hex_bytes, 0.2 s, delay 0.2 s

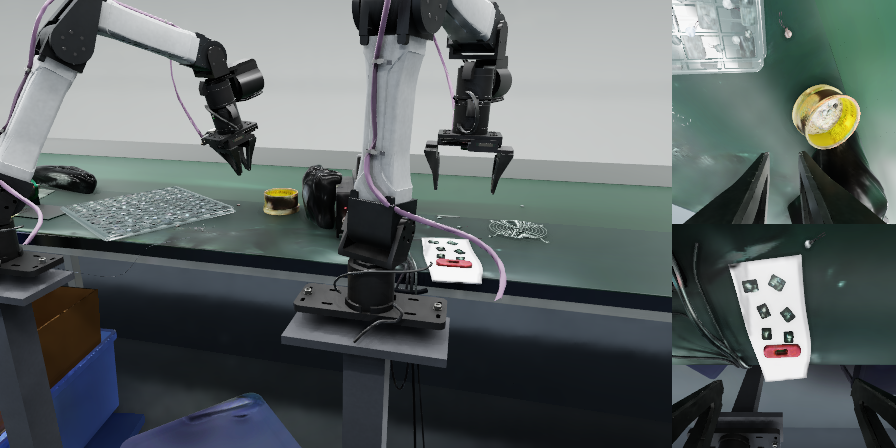R 222 201 816, -1 100 0, 97 1 -24, 89. L -207 223 1058, 20 96 19, 67 -28 69, 20. Camera 337, 0 32 95, 100 0 0

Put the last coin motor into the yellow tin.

8008008008008008000008616A27F88B6819807B53
